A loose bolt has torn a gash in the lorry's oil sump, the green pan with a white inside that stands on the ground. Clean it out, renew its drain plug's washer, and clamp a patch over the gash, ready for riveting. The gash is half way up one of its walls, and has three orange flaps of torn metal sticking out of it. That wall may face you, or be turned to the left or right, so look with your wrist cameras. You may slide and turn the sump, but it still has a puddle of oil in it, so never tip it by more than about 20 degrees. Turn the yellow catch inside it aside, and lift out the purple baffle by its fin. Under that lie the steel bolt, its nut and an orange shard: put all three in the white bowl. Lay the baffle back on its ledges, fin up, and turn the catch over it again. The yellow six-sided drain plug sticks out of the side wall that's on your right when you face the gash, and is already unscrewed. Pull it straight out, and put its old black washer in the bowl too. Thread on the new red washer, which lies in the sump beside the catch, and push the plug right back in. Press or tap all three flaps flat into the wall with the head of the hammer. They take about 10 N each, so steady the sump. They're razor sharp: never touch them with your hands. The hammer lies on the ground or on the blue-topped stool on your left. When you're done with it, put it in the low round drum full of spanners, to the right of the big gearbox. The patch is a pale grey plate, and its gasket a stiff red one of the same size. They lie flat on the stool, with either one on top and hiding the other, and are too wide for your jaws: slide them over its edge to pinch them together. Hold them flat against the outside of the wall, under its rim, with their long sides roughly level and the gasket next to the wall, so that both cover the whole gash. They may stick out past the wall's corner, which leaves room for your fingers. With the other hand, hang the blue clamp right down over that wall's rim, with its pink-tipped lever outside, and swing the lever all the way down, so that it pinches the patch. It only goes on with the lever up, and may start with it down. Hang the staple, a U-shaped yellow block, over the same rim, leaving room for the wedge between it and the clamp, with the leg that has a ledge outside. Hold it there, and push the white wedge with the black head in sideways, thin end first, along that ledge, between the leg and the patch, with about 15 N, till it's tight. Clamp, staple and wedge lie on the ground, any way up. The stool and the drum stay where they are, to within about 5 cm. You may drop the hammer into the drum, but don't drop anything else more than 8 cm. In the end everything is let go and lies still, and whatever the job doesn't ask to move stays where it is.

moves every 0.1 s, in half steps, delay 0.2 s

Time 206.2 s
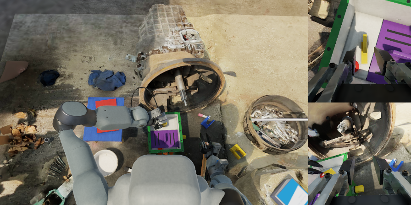C568 R561828338487537592595532501034e608758198 L505852358540590517535502406033e407727324

R475508515494500508500 L503484499502492496500
R475510515494502508500 L501484498503492495500
R475508515496502509500 L504482502503490495500
R475508515496502509500 L504484500503490495500
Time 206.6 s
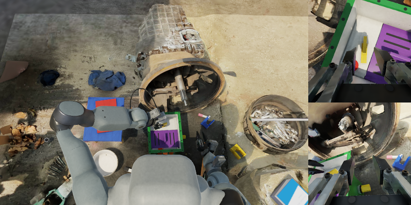C568 R556830341485540590593537499034e606762200 L505848358542588522541503409033e405725324

R478510514494502508500 L506486496503492495500
R474510512494500508500 L501492494500490496500
R474510512494500508500 L501496494498490495500
R475510510492500507500 L498496495498490495500
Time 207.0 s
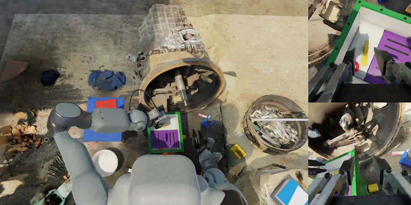C568 R550832344483543589590544496034e602767202 L506845359543586527549503413033e402726322

R475508510492500507500 L496498494499490497500
R472506511494500508500 L498498495499490497500
R472506513495502506500 L501498494498492495500
R472508511495502506500 L498498495500490496500
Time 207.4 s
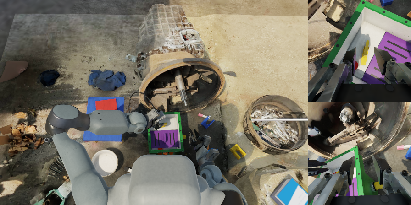C568 R545835346481547586587548493034e599771204 L506844359543585529554501416033e401727320

R476506508495500506500 L497498496499492497500
R479508507493500505500 L498500490497494496500
R475508506493500505500 L494500495497490496500
R471506506493498505500 L493504492497490496500
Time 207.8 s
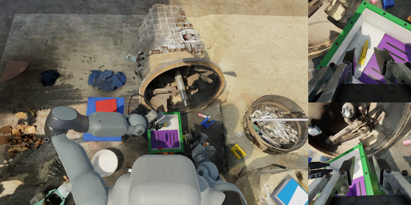C568 R541836347480549585585551490034e597774206 L505844359543584532559500419033e399728319

R471506506493498505500 L495502493497492496500
R472504507494500504500 L493504492497490496500
R471506506493500505500 L495502493497490496500
R469506505493498505500 L494504490496490498500
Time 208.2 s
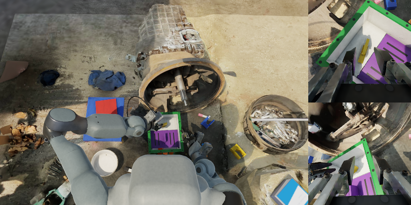C568 R535837349478553582584553488034e594778208 L503844358543584534564498423033e398730318

R475506506494498504500 L494502495497492496500
R474506503492498503500 L492502494497492496500
R471504500492498503500 L487502496498490499500
R469502500494498504500 L489500495498490499500
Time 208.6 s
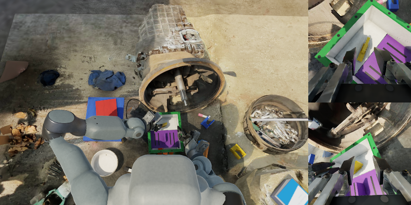C568 R529839349475557578582555485034e590781211 L501845357541584535570496428033e396731316

R467500500494496504500 L490500493496490498500
R469500500493496501500 L489500495496490498500
R471500501493498501500 L489500495496490498500
R466498501494498504500 L489502495496490498500
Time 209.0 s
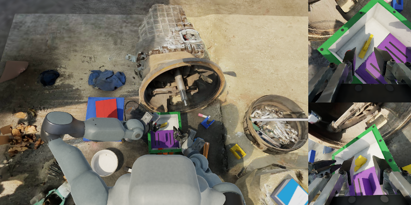C568 R524840349473561575582556484034e587784213 L500845356540584537574494433033e395732315

R471500500494496504500 L489502495498492499500e489514486
R472500498493496501500 L486498498497492501500e489512486
R473502496492496498500 L483496498496490503500
R465498494492494498500 L481494502496490503500
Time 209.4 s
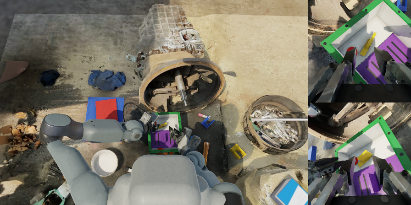C568 R519841349471564571581556483034e584786216 L497845356537585538578493438033e393733313

R469498496492494498500 L480496499496490503500
R469496496494494499500 L479494503498490504500
R469498494494496499500e507508532 L481492502498490504500
R468498493492496498500e513508537 L481494502498490504500
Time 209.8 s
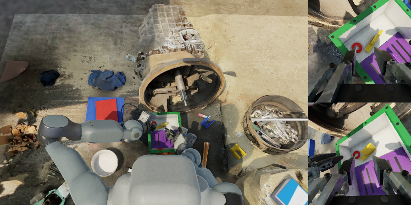C568 R512842347469569566583553482034e582789219 L493844357532587539583494444033e392733312

R480496499496496498500 L488494501499494502500
R483496498496494498500 L485492504499494502500
R486502493493494497500 L475490506497490505500
R483500494492494494500e517504539 L472488507497490505500
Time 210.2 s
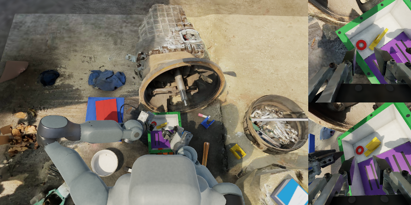C568 R508842346469573561584551482034e583790226 L488843357527588539586496450033e390733311

R483500494492492494500e524502547 L475486506497492505500e488504488
R484498497494492495500 L472488507497490505500e490506489
R483502494494494495500 L476490504497490505500
R485502495495494496500e514500536 L480494499497492505500
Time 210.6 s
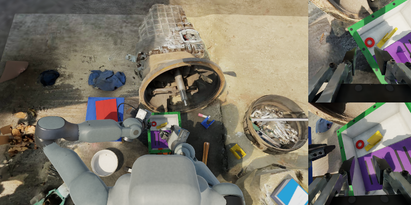C568 R505843344469577555587547483034e584791232 L483841358521590539589499455033e389732310

R492502494495494496500e527496542 L480492499498492504500
R502504496495494491500 L474490499498492504500
R496504494495494493500 L472490498498490504500
R494504495494494495500e516496536 L472490498498490504500
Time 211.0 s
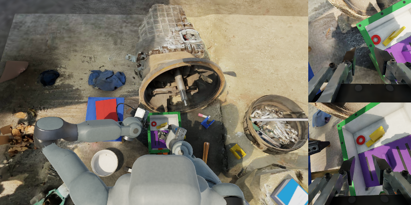C568 R503843343470581551589543484034e586791238 L478840358515591539592502461033e388732309

R496504494495494493500e523494544 L473490496498492504500
R501502498495494491500 L472490498498490504500e487504485
R496504494495494493500 L473490496498490504500e487506485
R499502497497496496500e518492533 L483496494496494503500
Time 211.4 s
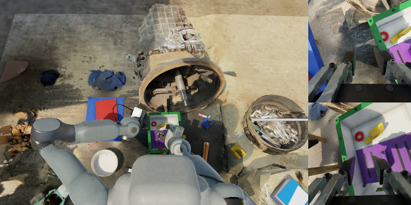C568 R502844342472584546592538486034e589791244 L472838358509592539594505467033e386731307

R500502496497496496500e527488537 L482496491497494501500
R508504497497494492500 L478494491499492502500
R503502495497494492500 L472494489498492504500
R504504495495494491500 L476494491496492503500
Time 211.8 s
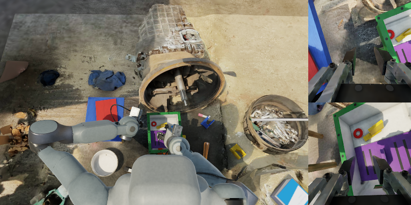C568 R503845341474587542594533489034e591790251 L467837356505593537596506473033e384731305

R502504496496494494500e519488540 L475492492497490501500
R504502497496496494500e525482545 L477492493499492502500
R510504498497496492500 L478494491499494502500
R501502498498496495500 L481494493499494502500e489506486
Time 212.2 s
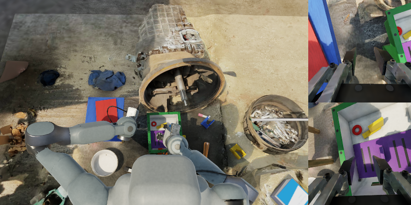C568 R503845339477589539595529491034e592789255 L463836354501593536597507478033e382730303

R504504495498496495500 L481494493499494502500e491506487
Re518486531 L491498491
R504504495496494494500e522480542 L495500496
R513504495496492489500
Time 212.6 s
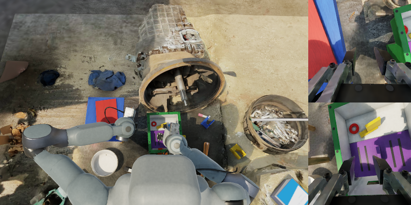C568 R503846339478590537596526492034e593787259 L459835353499593536598509481033e380730301

R512504494496492489500
R510506494496492489500e511484536
R509504495495494491500e514480545
R514504498497494492500
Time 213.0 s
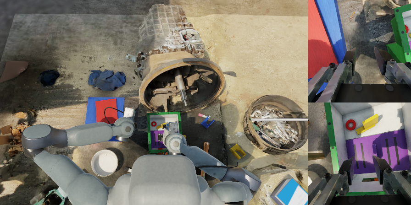C568 R505847337482593533598520497034e596785265 L459835353499593536598509481033e380730301

R509502500498496495500
R508504497497496492500e509484531
R506504496497496492500e511478541
R512502499497496492500
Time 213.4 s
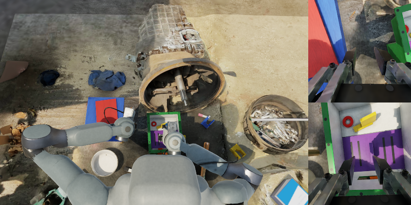C568 R506847336486594530599515500034e597782271 L459835353499593536598508481033e380730300

R513504495497494492500
R511504496497494492500
R510504494497494492500e510474538
R508502497497494492500e513468546
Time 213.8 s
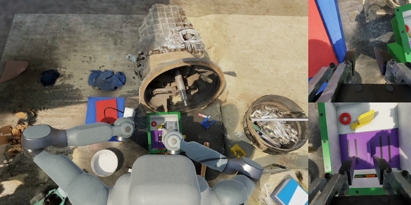C568 R508848335491596527600509503034e598778278 L459835353499593536598508481033e380730300

R513502500500494491500
R507504499
R504502497e507484519
Re507484519
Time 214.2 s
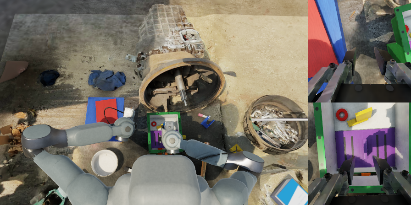C568 R510848335494596526600505506034e599776283 L459835353499593536598508481033e380730300

R505500504
hold
hold
hold
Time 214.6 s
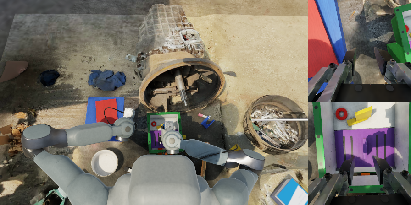C568 R510848335494596526600505506034e600774285 L459835353499593536598508481033e380730300

hold
R501522507
R500540513498500499500
R502546510
R500528504e496492518
R501522503e498490519
R502520510
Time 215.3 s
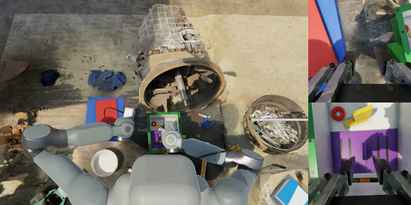C568 R510856337494597525600505506034e599774285 L459835353499593536598508481033e380730300

R503522508501502498500
R498518504
R497516501
R499516502e496494513
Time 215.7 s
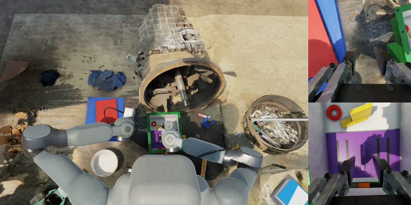C568 R510859338495596526600504506034e598774287 L459835353499593536598508481033e380730300

R498516504e497492516
R499514506
R499510502
hold
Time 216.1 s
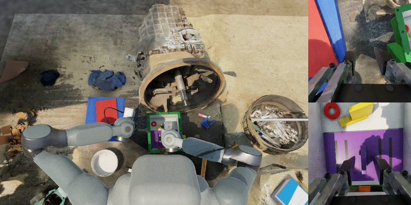C568 R510862339495596526600504506034e598773288 L459835353499593536598508481033e380730300

hold
hold
hold
R498500499498500499466 L500500500500498500507
R500500500498500499466 L500500500500498500507
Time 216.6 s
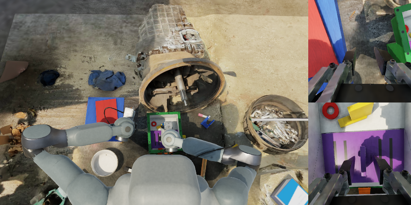C568 R510863339495596526600504506034e598773289 L459835353499593536598508481033e380730300

R501498503501500498478 L500500500499500502505
R501500503501500498493
R500500500500500500493
R500500500500500500493
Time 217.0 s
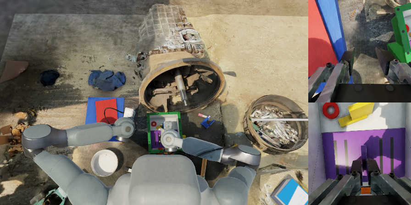C568 R510863339495597526600503506008e597773289 L459835353498594535598509481040e380730301

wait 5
R500488500
R501476498
R499468502
R500466504
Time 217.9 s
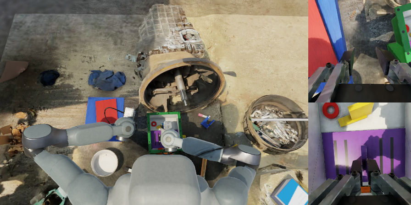C568 R510860339496597525600503506008e598773289 L459835353498594535598509482040e380730301

R500470504
R498470504
R499470502e507482517
R498466504e510478520
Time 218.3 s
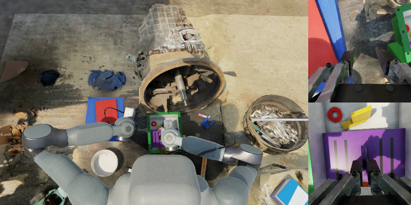C568 R510854339496597525600503505008e599771291 L459835353498594535598509482040e380730301

R500466504
R499472502
R499472502
R499470502
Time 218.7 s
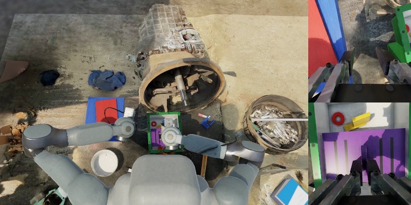C568 R511849339496597525600503506008e600768293 L459835353498594535598509482040e380730301

R498466504e508472524
R498466504e508466528
R497466505
R497478501
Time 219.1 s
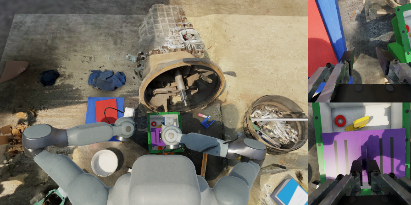C568 R511844339496597525600503505008e601765295 L459835353498594535598509482040e380730301

R508486502
R521490503e524464509
R526490506e528458511
R525488508
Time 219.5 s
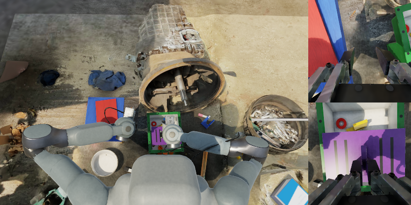C568 R513841339496597525600503505008e604761297 L459835353498594535598509482040e380730301

R525490503
R525490503
R518492504e521472503
R518494504e518470504 L511502496498498499500
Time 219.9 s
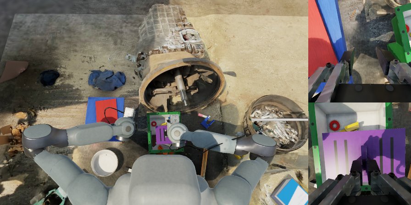C568 R520839340496597525600503505008e609755297 L459835353498594535598509482040e381731302

R522498504 L523502493
R527502504 L530502492496498498500
R525502503 L528506489494496499500
R527500504 L526504492496496500500
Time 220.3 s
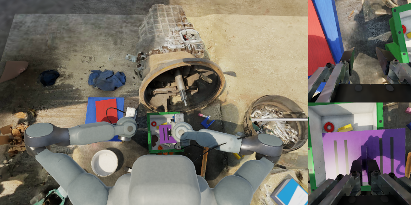C568 R525839341496597526600503505008e613751296 L463835352498594533598508483040e384732304

R527500504 L528504492496498500500
R525500503 L528504489496498500500
R519500502 L521504493496496498500
R519500502e513480495 L521506493
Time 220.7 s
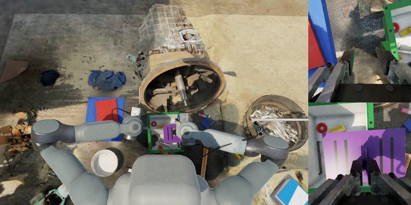C568 R531840342496597526600503505008e617748293 L469835350497595530599507485040e388734308

R522500504e517480493 L524506492496498500500
R528500507 L528508487
R527502504 L527506491496498500500
R526502506 L526508488
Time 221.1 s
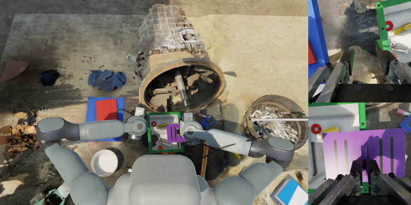C568 R535840343496597526600503506008e620745291 L474836349497596528599507486040e391735311

R529502505 L528506493496498498500
R529502505 L526508488
R522502504 L520506492497498501500e522492519
R520502505 L521508488496498500500e525488523
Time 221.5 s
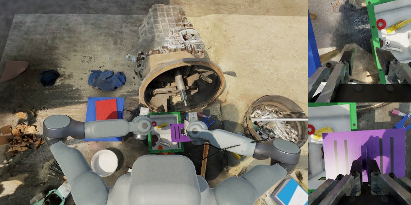C568 R541841343495597526600503506008e623743288 L479837347498597526599506487040e396737314

R524502505 L522506495
R531502506 L523508493497500501500
R531502506 L523510489496500500500
R528502507 L526512488
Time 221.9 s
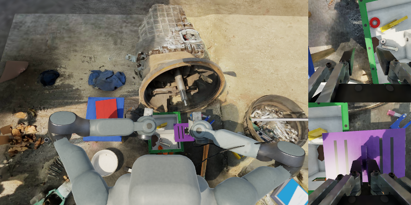C568 R546841344495597526600503506008e626740285 L484838346497597523599506487040e401736318

R530502508 L526512488496500500500e526494519
R528502507 L527510486e530488521
R522500504 L516506499498500499500
R522500504 L517510493
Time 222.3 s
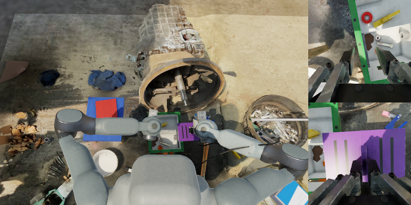C568 R552842345495597526600503506008e628738282 L490840343497598521599505487040e406737321

R526502506 L520512492497500501500
R531502506 L525514485e530496517
R531502506 L524514487496502500500e528492516
R529502505 L521512493
